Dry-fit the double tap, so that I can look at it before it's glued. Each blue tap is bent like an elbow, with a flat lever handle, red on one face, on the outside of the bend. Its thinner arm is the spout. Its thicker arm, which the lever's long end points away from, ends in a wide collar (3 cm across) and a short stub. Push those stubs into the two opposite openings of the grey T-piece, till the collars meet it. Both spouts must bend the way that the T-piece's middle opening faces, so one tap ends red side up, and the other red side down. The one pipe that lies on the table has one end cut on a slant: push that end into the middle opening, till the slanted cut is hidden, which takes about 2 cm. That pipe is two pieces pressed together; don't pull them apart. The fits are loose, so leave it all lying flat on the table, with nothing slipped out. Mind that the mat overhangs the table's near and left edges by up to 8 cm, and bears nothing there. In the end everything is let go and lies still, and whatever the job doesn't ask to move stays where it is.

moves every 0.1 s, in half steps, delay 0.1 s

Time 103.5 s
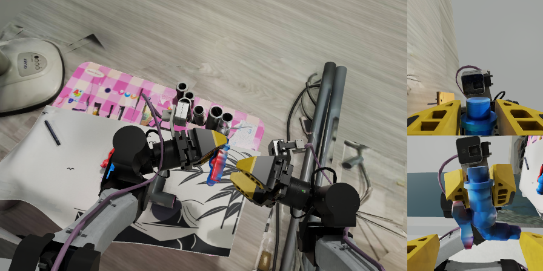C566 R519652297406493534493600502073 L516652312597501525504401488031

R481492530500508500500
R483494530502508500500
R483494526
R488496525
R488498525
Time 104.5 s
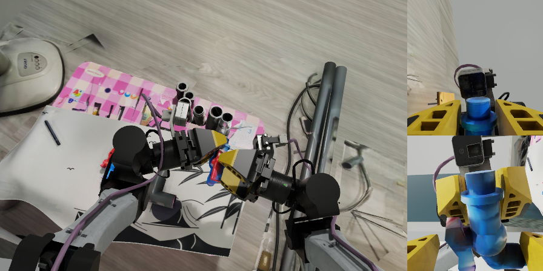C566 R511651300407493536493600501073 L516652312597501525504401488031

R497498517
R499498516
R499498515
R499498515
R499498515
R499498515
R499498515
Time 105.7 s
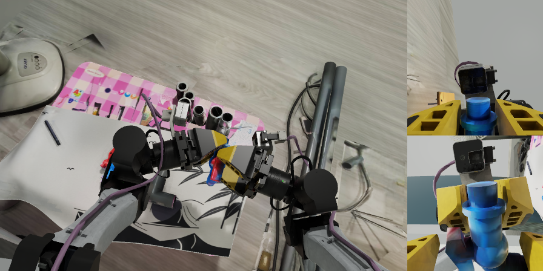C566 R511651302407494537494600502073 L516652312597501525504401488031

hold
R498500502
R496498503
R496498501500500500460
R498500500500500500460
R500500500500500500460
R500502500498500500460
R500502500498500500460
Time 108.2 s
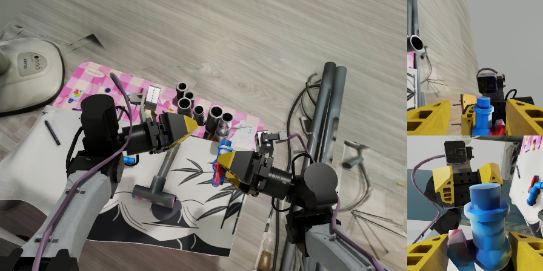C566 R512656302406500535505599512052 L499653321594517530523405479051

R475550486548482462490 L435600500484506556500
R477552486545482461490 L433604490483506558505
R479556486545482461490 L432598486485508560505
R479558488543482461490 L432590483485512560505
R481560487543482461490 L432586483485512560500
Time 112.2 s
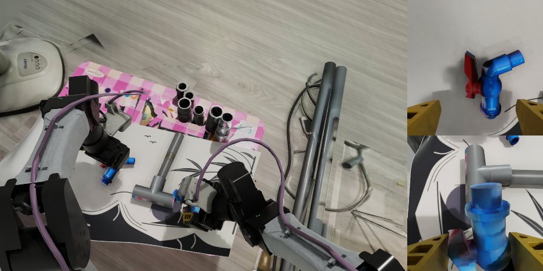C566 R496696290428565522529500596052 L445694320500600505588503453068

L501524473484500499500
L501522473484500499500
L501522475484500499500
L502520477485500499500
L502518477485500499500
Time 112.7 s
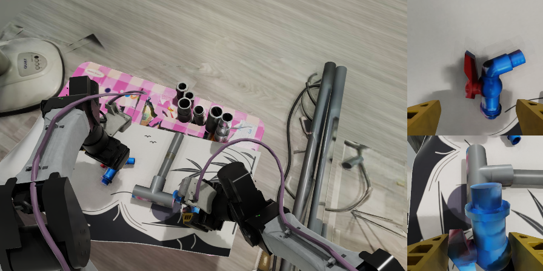C566 R496696290427565521528500596052 L445694320499600505588503453068

L502518477485500499500
L502516477485500499500
L502516477485500499500
L502516477487500498500
L502516477487500498500
L502516477485500499500
L502516477487500498500
L502516477487500498500
L502516477487500498500
L502516479487500498500
L502516479487500498500
L500514480487500498500
L501512482487500498500
L501512482489500498500
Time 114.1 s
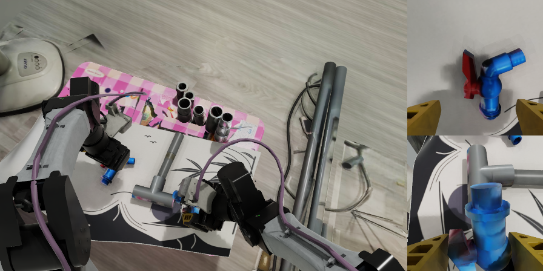C566 R496696290427565521528501596052 L445695320499600503588502453068

L501512484489500498500
L501510484489500498500
L501510484489498498500
L501510484489498498500
L501510485492498500500
L499508486492498500500
L499508486492498500500
L499510486492500500500
L499510486492500500500
L499510486492498500500
L501508485492498500500
L499528484491498498500
L499542484491498498500
L499552484492498500500
L498550488494498499500
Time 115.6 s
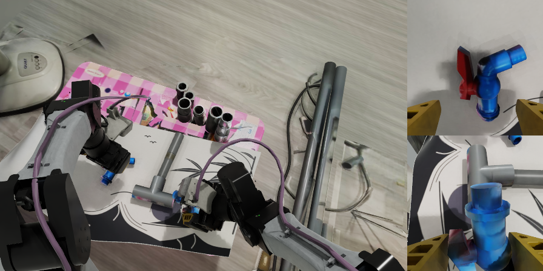C566 R496696290427565521528501596052 L445698318500600500588500453068

L497540494
L497532496
L497530496
L497530494
L497530493
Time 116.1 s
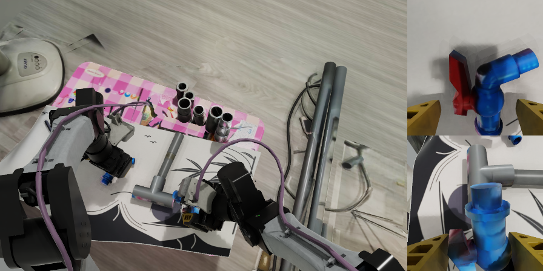C566 R496696290427565521528501596052 L445704317500600501588501453068

L497530493
L498526490
L499520492
L499514492494498499500
L498512490494498499500
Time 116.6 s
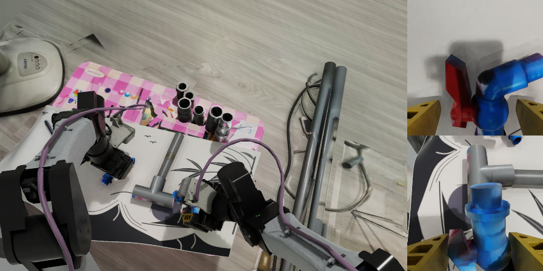C566 R496696290427565521528501596052 L445707318500600501588501453068

L498512490494498499500
L498510490494498499500
L498510490494498499500
L498510490494498499500
L498510490494498499500
L498510490494498499500
L498508490
L500506492
L501502494
L501502494
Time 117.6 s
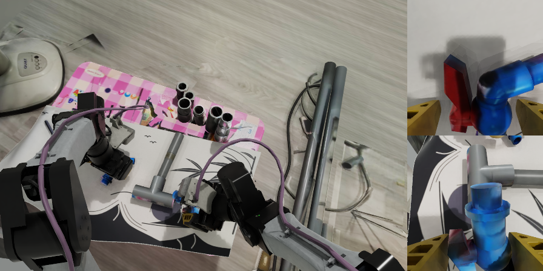C566 R496696290427565521528501596052 L444708317500600499589500454068

L501502494
L501502494
L501502494
L501502494
L501500494
L501500494
L501500496
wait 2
L502500498500500500460
L502500498500500500460
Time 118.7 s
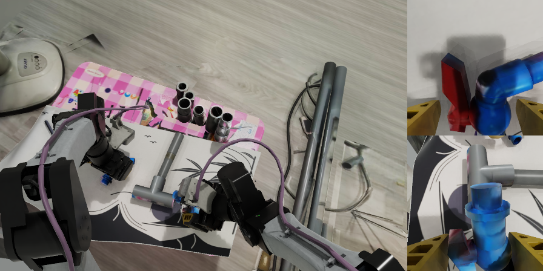C566 R496696290427565521528501596052 L444708317500600499589499454060

L502500498498500500460
L502500498500500500460
L500500498500500500460
L500500498500500500460
L501486496500488500490
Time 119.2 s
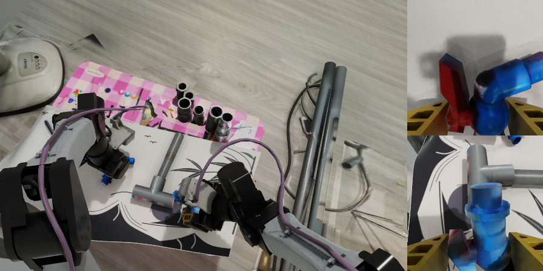C566 R496696290427565521528501596052 L444708317500600499589499454048

L500470492500478500490
L500470488500462500490
L498472488502452500490
L496472491504444501490
L496472491506440501490
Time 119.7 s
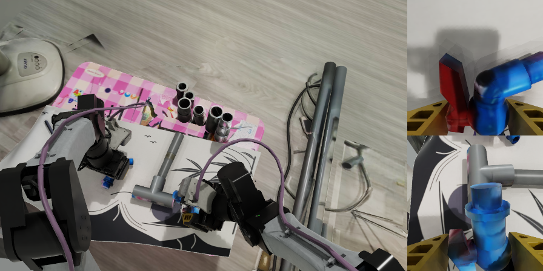C566 R496696290427565521528501596052 L444708314501600495595498469048

L498474488507438503490
L500476488507438503490
L500476490509438502490
L499476492509438502490
L497476494509436502490
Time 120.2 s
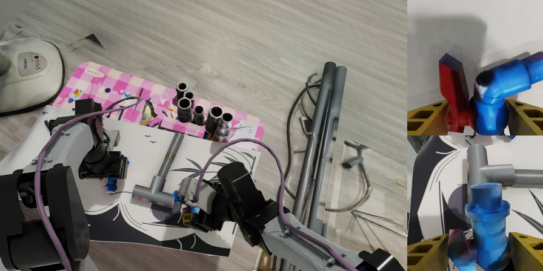C566 R496696289427565521528501596052 L444707310501600494600499503048

L495478497511436502490
L497478496511436502490
L497478494511436502490
L498478498511438504490
L498478498511436504490
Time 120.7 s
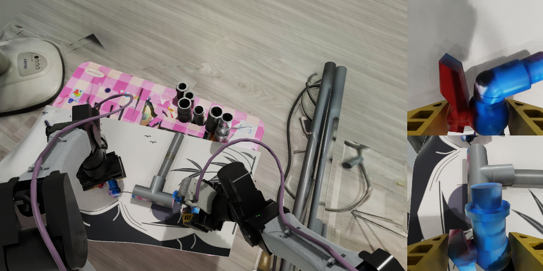C566 R496696289427565521528501596052 L444707307501600494592501539048

L498480498511436502490
L498480498511436502490
L498480498511436502490
L498480498511438502490
L498480498511438502490
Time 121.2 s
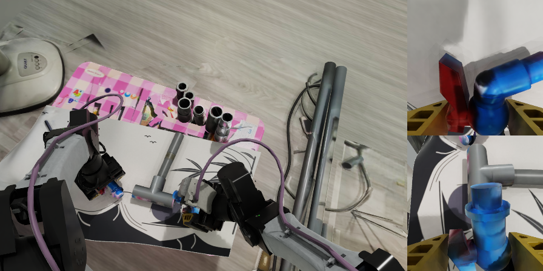C566 R496696289427565521528501596052 L443707304502600494572503569048

L498480498511436502490
L500486498511436504490
L504490499511436504490
L509494502511448502490
L512494508511460502490
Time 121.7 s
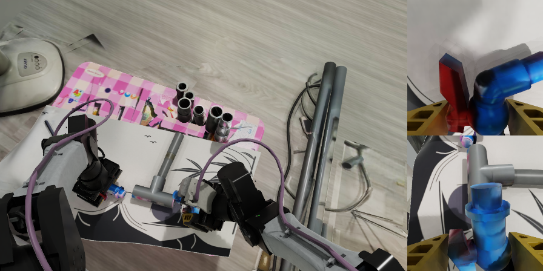C566 R496696289427565521528501596052 L443708300502600494542504590048

L514494512511470502490
L516490511511480502490
L522490510511488502490
L522492508509494502490
L518490507508498500490
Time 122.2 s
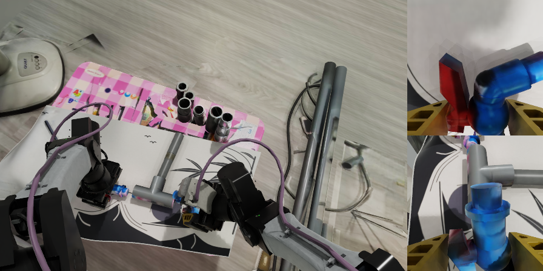C566 R496696289427565521528501596052 L445708300501600496527504596048

L511490506506498501490
L509490506506500501490
L509490506506500501490
L509490506506500501490
L509490506506500501490
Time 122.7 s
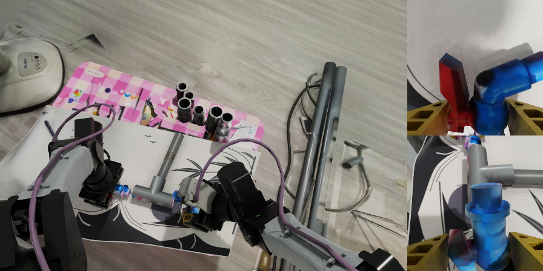C566 R496696289427565521528501596052 L445708300501600496526503596048

L507490507506502501490
L507490507506502501490
L507490507506502499490
L507490507506502499490
L507490507506502501490
L507490507506502501490
L507490507506502501490
L507490507506502501490
L507490505506502501490
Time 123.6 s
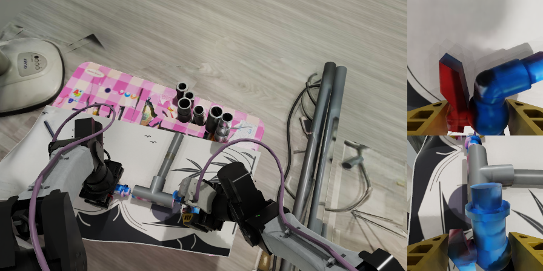C566 R496696289427565521528501596052 L446708300501600497526503596048

L505490505
L503492506
L501492506
L501492506
L501492506
L501492506
L501492506
L501492506
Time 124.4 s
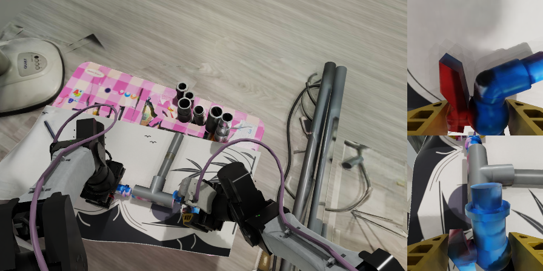C566 R496696289427565521528501596052 L446708300501600498527502596048

L501494504
hold
hold
hold
R508506499499502484490 L504500501
R515512495496504466490 L509500502500496500490
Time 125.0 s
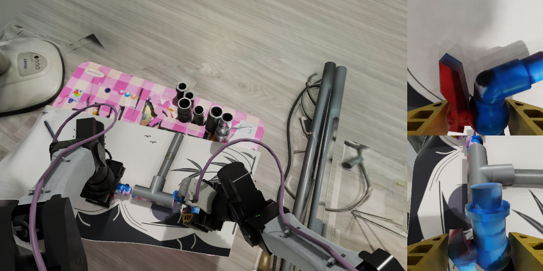C566 R496696289427566521528501596052 L447707301501600499527501596048

R523516494495506452490 L513502502
R524510497498506447490 L514502499
R534516496499508441490 L514502497
R539522493496508438490 L513502495
R543526492494508436490 L513502495498500498490
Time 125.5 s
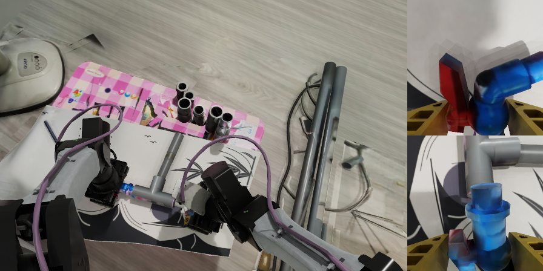C566 R498699288447582520530496595052 L449708301501600499526501597048

R547526491494510436490 L514500497
R543526492494510436490 L512502498
R539524493496510438490 L509502496
R530516496497510452490 L505502495
R524512499499510464490 L503502495
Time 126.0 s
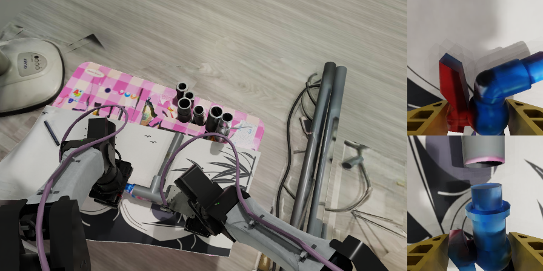C566 R502704287480596518529488595052 L451708301501600499526501596048

R516506501499510474490 L501500496
R507504503500508478490 L501500496
R497502505501504484490 L501500496
R493498505500504490490 L501500496
R493496505501504494490 L501502496
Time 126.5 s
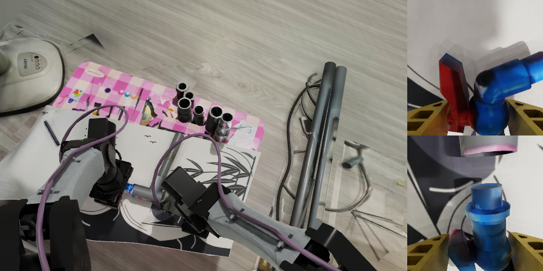C566 R502707287492598517530486594052 L451708301501600499526501597048

R497494505501504494490 L501500496
R498494502501502494490 L501500496
R500494502 L501500496
R502494502 L501502496
R502494502 L501500496
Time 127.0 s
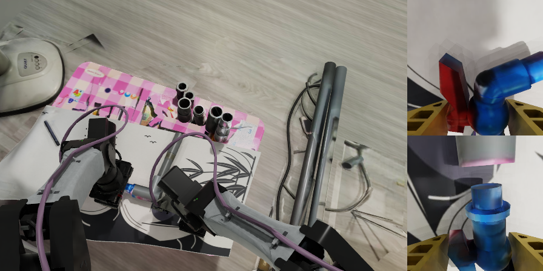C566 R501707287493598518530485594052 L451708301501600499526501597048

R502494502 L502500498
R502494502 L502500498
R502494502
R500496502
hold
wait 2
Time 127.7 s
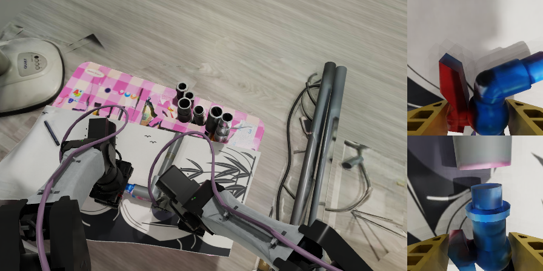C566 R501707288495598518531484594052 L452708301501600499526501597048

hold
hold
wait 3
R494500503
R491502504500496500490
R485502507
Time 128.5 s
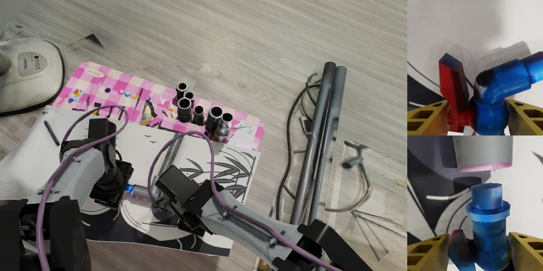C566 R501707288496598518531484594052 L452708300501600498526502597048

R485502505
R485502505
R486500503500498502490
R486500503
R482500503
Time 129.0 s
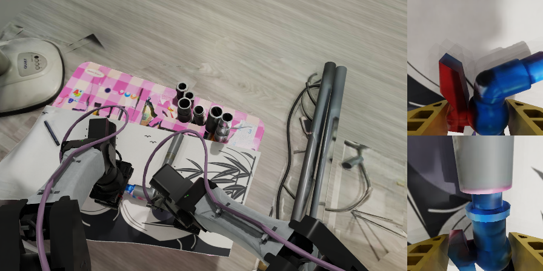C566 R498707289495598518529484594052 L452708300501600498526502597048

R484500503
R486502503
R488500502500500502490
R490500502
R494500501
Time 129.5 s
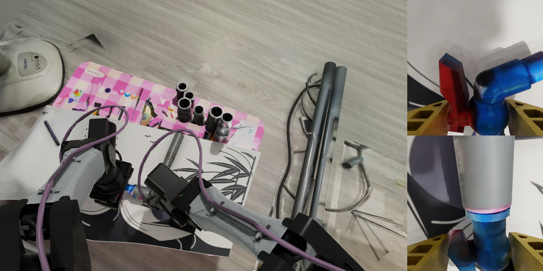C566 R496707289495598518529484594052 L452708300501600498526502597048

R496500501
hold
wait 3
L500500500500502500517
L500500500500502500517
L500500500500502500516
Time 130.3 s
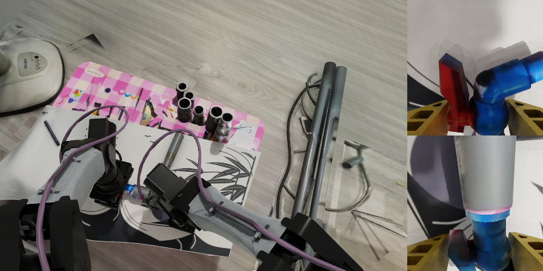C566 R496707289495598518529484594052 L452708300501600498526502597056

hold
hold
hold
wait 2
R496500501 L500478500
R492502501 L500458500
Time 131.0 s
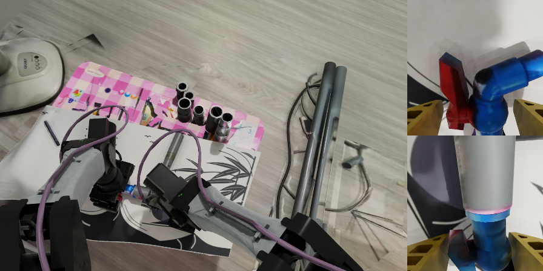C566 R496707289495598518529484594052 L452707300501600498526502596064

R493502503 L502440502
R496500503 L506430499
R498500502502500502515 L512432498
R500498500502500502515 L515436495
R500498500502502502514 L520440496
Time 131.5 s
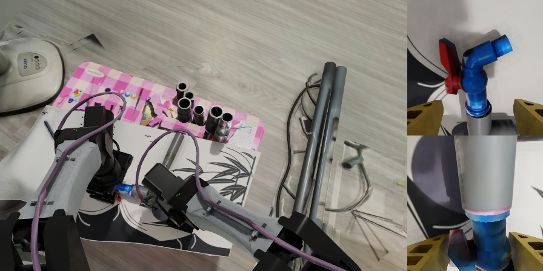C566 R495708290495598518529484594059 L453697303501600500528500596064

L520442496496496501500
L522440498496494501500
L520440498496494501500
L520440498496494501500
L518442497496494501500
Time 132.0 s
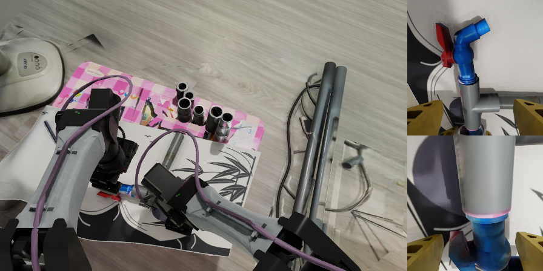C566 R494708290494598518530484594066 L457685306501600500529499596064

R505476495 L513462491494492501500
R508452490 L504482487494492501500
R511426492497498507500 L499498486494494501500
R510406498497496515500 L498502488494494501500
R508402511495494525500 L497502493496494501500
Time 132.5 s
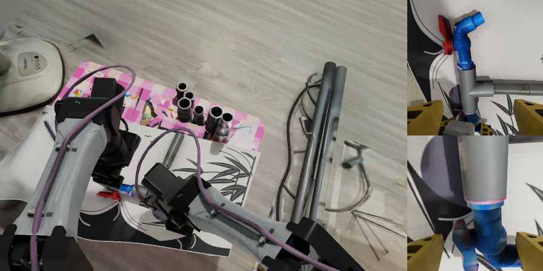C566 R495702289493598518530484594066 L459679306501600500529500596064

R511412514491490530500 L497502494
R511428514489488529500 L497502496
R503452504492488520500 L497502496
R496458499494488520500 L497502496
R498458500494488520500 L498502498
